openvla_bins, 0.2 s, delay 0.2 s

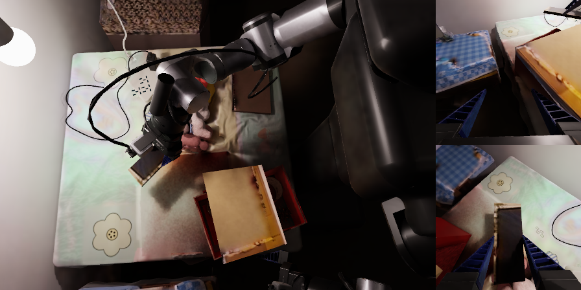R -182 36 843, -39 64 66, -73 -65 20, 62. L 102 356 776, -79 1 62, 21 -94 28, 103. Camera 956, 0 -28 -96

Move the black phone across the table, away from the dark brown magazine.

118 138 148 129 128 128 115 128 128 128 128 128 128 255
